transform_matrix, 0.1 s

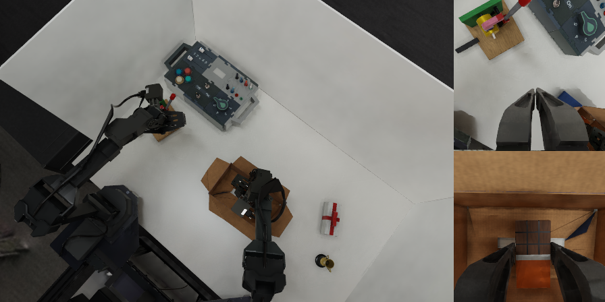R 320 -44 74, -35 -3 -94, -8 100 -1, 43. L 331 295 253, 26 0 -97, 68 -71 18, 0. Camera 205 -39 1269, 17 13 -98, 64 -77 1
right matrix: -0.934 -0.077 -0.349 0.320 -0.070 0.997 -0.032 -0.044 0.350 -0.006 -0.937 0.074; gripper: 0.043
left matrix: 0.684 0.682 0.258 0.331 0.706 -0.708 0.000 0.295 0.183 0.182 -0.966 0.253; gripper: 0.000

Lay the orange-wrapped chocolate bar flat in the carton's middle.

right matrix: -0.935 -0.065 -0.349 0.321 -0.061 0.998 -0.024 -0.045 0.350 -0.001 -0.937 0.057; gripper: 0.032
left matrix: 0.684 0.682 0.258 0.331 0.706 -0.708 0.000 0.294 0.183 0.183 -0.966 0.253
